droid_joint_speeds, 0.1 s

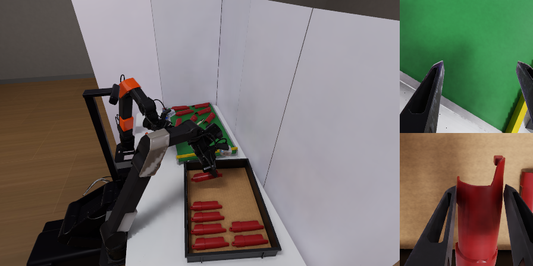R joints 22 120 -117 63 -12 29, 415 -200 124, 41 -7 -91, -16 -99 0, 35. L joints -60 109 -82 42 52 -87, 303 95 129, 74 21 -63, 49 -82 29, 58. Camera 220 -787 781, 17 79 -59, 98 -22 0

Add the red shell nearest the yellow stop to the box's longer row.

[-0.14, 0.09, 0.03, 0.09, 0.22, -0.18, 1.00, 0.79, -0.29, 0.02, 0.38, -0.78, -0.13, 0.37]
